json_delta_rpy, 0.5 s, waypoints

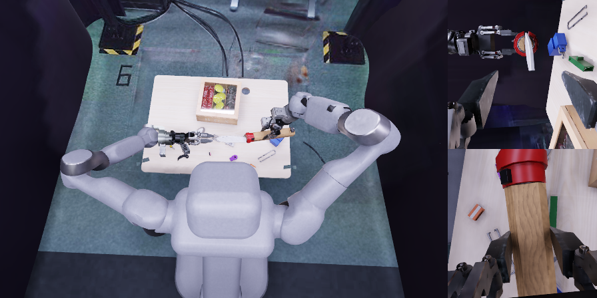R 424 -177 173, -9 38 -92, 97 23 0, 40. L 386 74 193, 7 -99 -13, -3 13 -99, 64. Camera -40 0 1374, 30 1 -95, 4 -100 0

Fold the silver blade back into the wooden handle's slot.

{"right": {"position": {"x": -1.5, "y": -2.4, "z": -1.6}, "rotation": {"roll": -0.5, "pitch": 0.0, "yaw": 1.5}, "grip": 0.00}, "left": {"position": {"x": -1.6, "y": -3.8, "z": -3.0}, "rotation": {"roll": -0.1, "pitch": 0.1, "yaw": -0.1}, "grip": 0.73}}
